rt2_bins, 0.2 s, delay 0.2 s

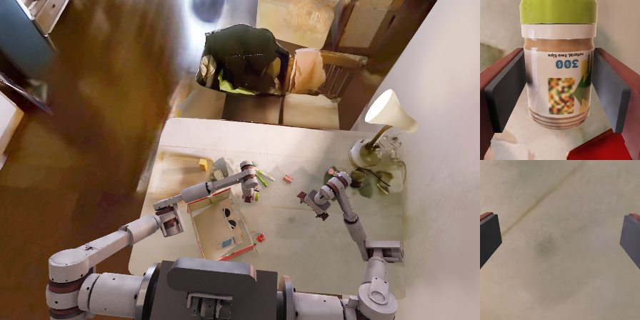R 391 -322 119, 14 -6 -99, -64 -77 -5, 77. L 458 -66 25, -1 -9 -100, -100 8 0, 43. Camera 13 -46 1262, 45 3 -89, 9 -100 1

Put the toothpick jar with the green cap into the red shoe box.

0 128 128 128 128 128 128 0 128 128 139 128 128 128 152
